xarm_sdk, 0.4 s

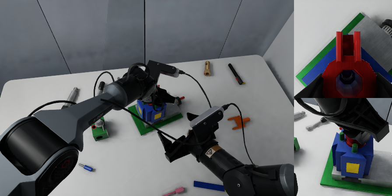R 251 -68 182, 82 39 -42, 44 -90 1, 99. L 393 -22 134, 40 -21 -89, -46 -89 0, 48. Camera 10 48 710, 55 -8 -83, -14 -99 0
right.set_servo_cartesian([250.9, -68.4, 181.7, 178.4, -65.2, 27.6])
right.set_gripper_position(844)
left.set_servo_cartesian([393.1, -21.9, 134.0, -179.9, -27.1, -27.6])
left.set_gripper_position(407)

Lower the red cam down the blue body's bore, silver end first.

right.set_servo_cartesian([251.0, -68.4, 181.9, 178.5, -65.1, 27.5])
right.set_gripper_position(850)
left.set_servo_cartesian([393.1, -21.0, 124.7, -180.0, -26.8, -27.5])
left.set_gripper_position(25)
